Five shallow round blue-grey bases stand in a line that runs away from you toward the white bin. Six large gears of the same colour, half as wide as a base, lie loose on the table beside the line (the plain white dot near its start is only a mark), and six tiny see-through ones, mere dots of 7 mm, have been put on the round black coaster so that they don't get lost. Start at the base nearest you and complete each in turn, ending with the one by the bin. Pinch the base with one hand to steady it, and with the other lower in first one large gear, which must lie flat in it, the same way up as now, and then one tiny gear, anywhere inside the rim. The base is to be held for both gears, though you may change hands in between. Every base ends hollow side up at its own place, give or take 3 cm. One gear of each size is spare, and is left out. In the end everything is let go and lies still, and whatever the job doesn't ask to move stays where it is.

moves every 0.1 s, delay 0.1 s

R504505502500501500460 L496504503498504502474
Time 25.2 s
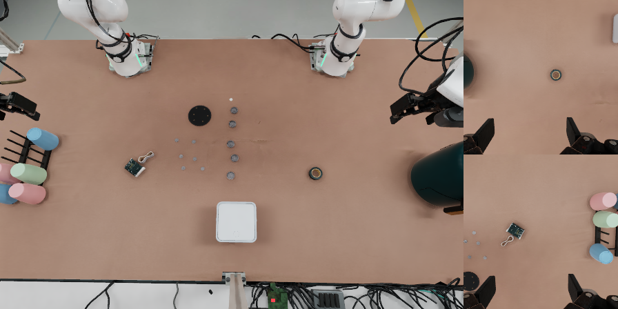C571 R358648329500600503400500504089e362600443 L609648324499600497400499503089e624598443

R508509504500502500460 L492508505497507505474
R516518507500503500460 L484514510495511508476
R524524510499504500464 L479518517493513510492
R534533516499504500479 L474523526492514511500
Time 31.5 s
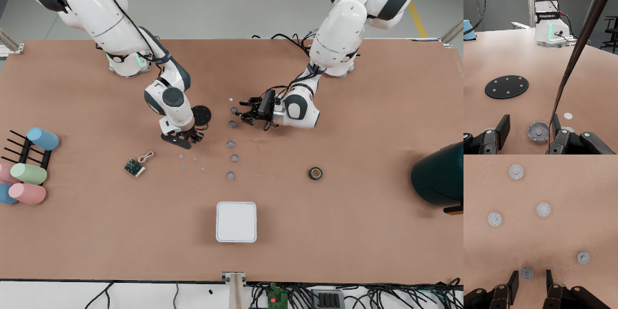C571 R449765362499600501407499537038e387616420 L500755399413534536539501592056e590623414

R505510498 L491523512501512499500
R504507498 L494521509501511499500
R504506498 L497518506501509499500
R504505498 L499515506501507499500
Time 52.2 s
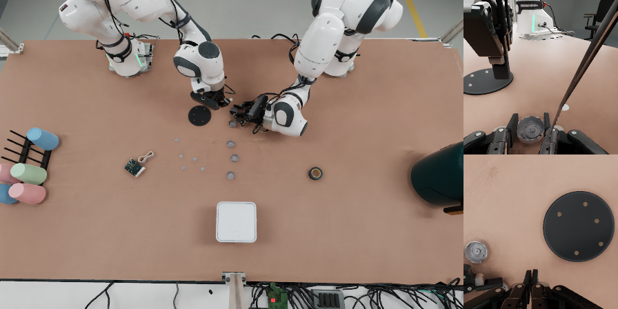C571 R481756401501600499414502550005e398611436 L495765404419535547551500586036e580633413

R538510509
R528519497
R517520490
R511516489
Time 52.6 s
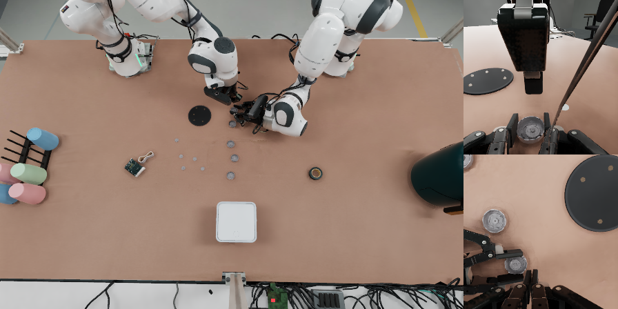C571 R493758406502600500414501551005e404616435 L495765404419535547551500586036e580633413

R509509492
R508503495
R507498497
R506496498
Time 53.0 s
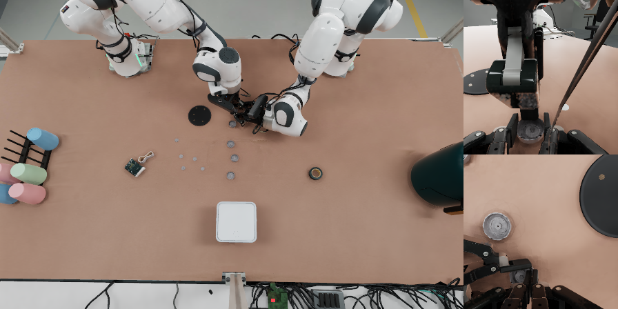C571 R495765403501600501414500551005e408621431 L495765404419535547551500586036e580633413

R505496498
R504496498
R503496498
R502497499
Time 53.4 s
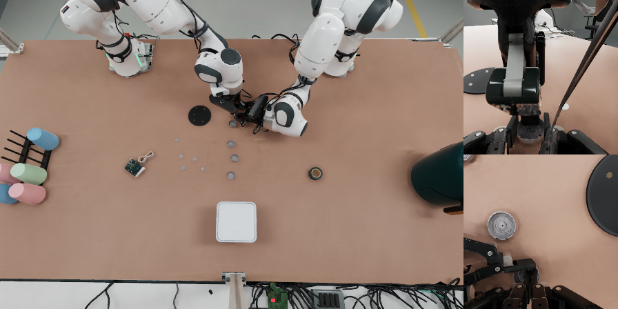C571 R497765402501600501414501551005e409622431 L496765404419535547551500586036e580633413

R501497499
R500497500
R500497500
R499497500
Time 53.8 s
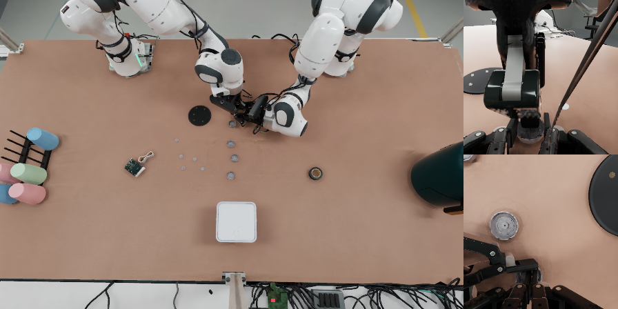C571 R497765402501600500414501551005e410622430 L496765404419535547551500586036e580633413

R499496501
R498496501
R498495501
R498495501
R498495501
R498495501
R498495501
R498495501
R498495501
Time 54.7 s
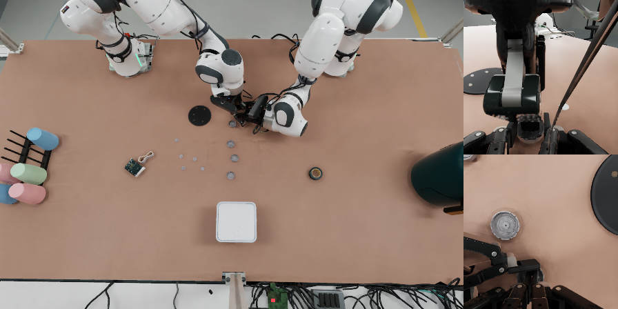C571 R498766402501600501414501551005e410623430 L495765404419535548551500586036e580633413

R498495501500500501514
R498495500500500501508
R498495500500500501508
R496497501
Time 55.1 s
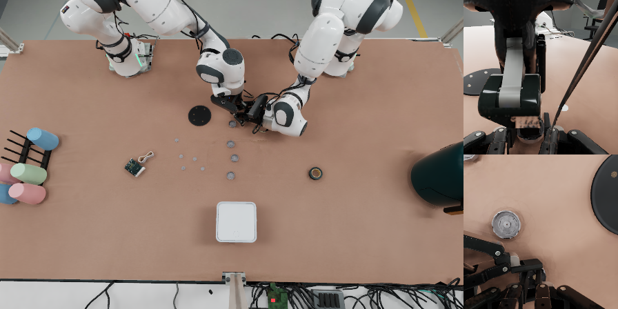C571 R498765402500600500414500551014e410623430 L495765404419535548551500586036e580633413

R495495502
R494493503
R490488505
R486484507
R480477511
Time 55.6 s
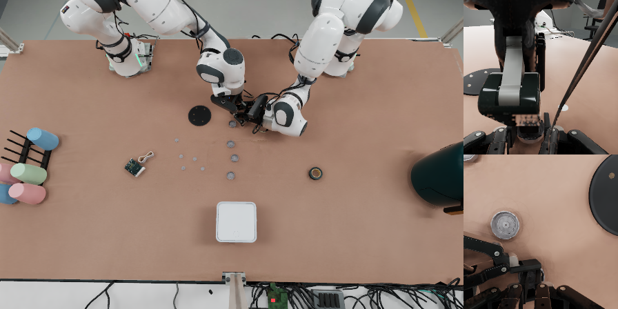C571 R498765402499600501414499551013e410622431 L495765404419535548551500586036e580633413

R474471514
R463465509
R453461501
R446467479501500499525
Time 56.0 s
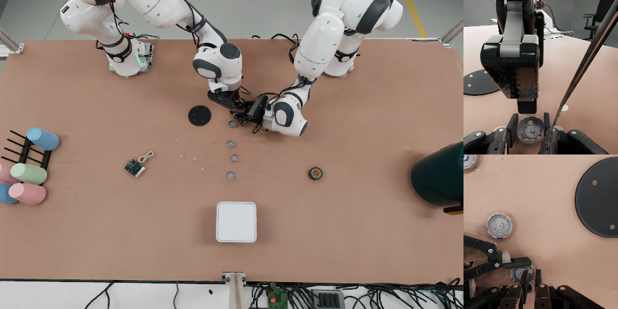C571 R493760403499600499414499550013e406618433 L495765404419535548551500586036e580633413

R443475459502498499525
R444485445502495498525
R448493439502494498513
R453497437502492498500
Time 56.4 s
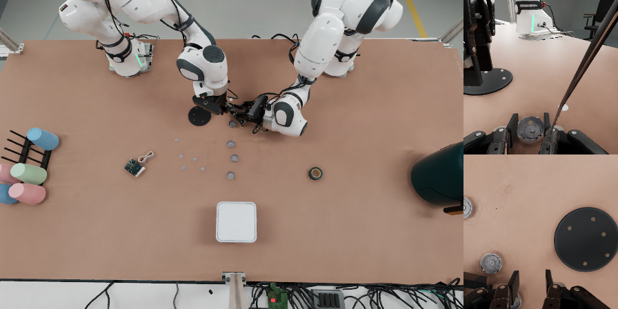C571 R479753390498600498413499549038e397612434 L495765404419535548551500586036e580633413

R457499438502492498500
R461499439503491498500
R465499437503491497500
R468502436503491497500
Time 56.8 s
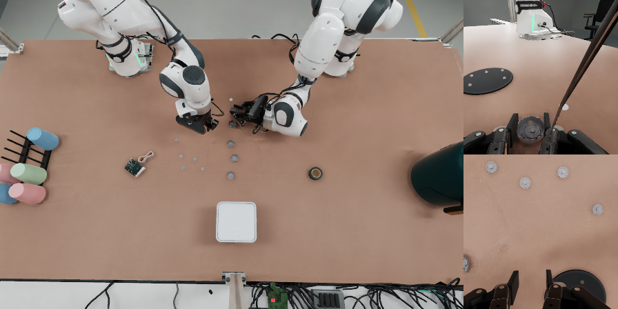C571 R463753369497600498410499543038e391612428 L495765404419535548551500586036e580633413

R469505434503491497500
R476515439503492497500
R482524444503492497500
R495531461503494497500
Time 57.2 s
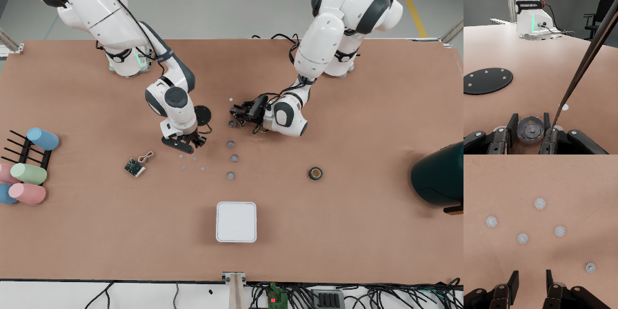C571 R451754350497600498407498536038e388616421 L495765404419535548551500586036e580633413

R505534476503496497500
R511530487503497497500
R513523492502497497500
R511516493500497497500
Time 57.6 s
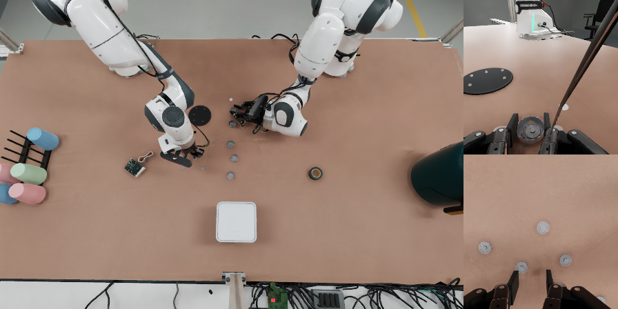C571 R450763343498600501406498535038e389623414 L495765404419535548551500586036e580633413

R510510493499497497500
R508507494499497498500
R506505494499497498500
R505505494499498498500
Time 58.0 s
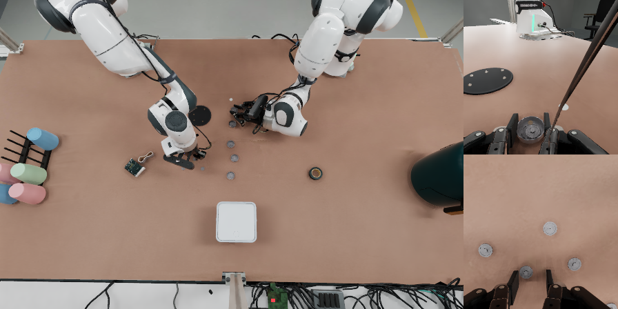C571 R451767342498600501406498534038e390626411 L495765404419535548551500586036e580633413

R504505494499498498500
R503504494499498498500
R503503494499498498500
R503502495499498498500
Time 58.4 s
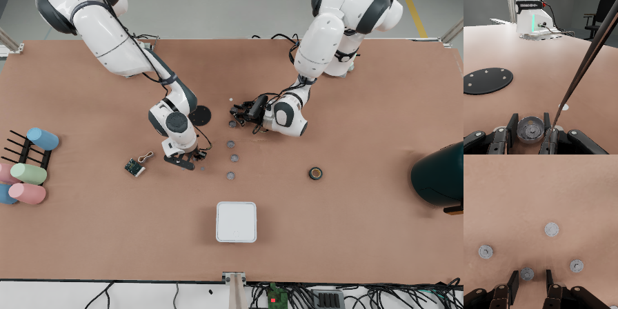C571 R451768342498600501406498534038e391626411 L495765404419535548551500586036e580633413

R504501495499497498500
R504501496499497498500
R504501496499497498500
R503502496499497498500
R503502496499497498500
R503502496499498498500
R503502496499498498500
R503502496499498498500
R503501496499497498500
R503501496499497498500
R502501496499498498500
R502501496
R502501496
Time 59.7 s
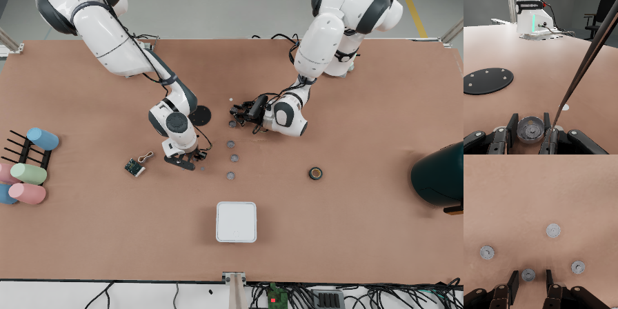C571 R452768341498600501406498534038e391626411 L495765404419535547551500586036e580633413

R502501497
R503501497
R502502498
R502501499
R502501499
